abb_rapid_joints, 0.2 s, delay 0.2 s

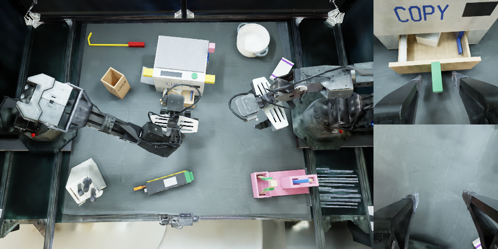R joints -4 -27 47 11 51 -28, -11 -206 135, -12 32 -94, 94 33 0, 60. L joints -15 33 8 54 69 -128, 46 26 32, 75 -10 -65, -13 -99 1, 42. Camera -236 -4 906, 25 0 -97, -1 -100 0
T_ROB_R: MoveAbsJ [-4.4,-26.6,47.2,10.5,50.8,-27.8], vmax, fine, tool0;
T_ROB_R: g_MoveTo 60.0;
T_ROB_L: MoveAbsJ [-14.6,33.3,7.6,53.6,69.4,-127.6], vmax, fine, tool0;
T_ROB_L: g_MoveTo 42.0;

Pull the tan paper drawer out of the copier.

T_ROB_R: MoveAbsJ [-4.4,-26.5,47.2,10.5,50.8,-27.8], vmax, fine, tool0;
T_ROB_L: MoveAbsJ [-14.7,33.4,7.4,53.9,69.8,-127.7], vmax, fine, tool0;
T_ROB_L: g_MoveTo 0.0;
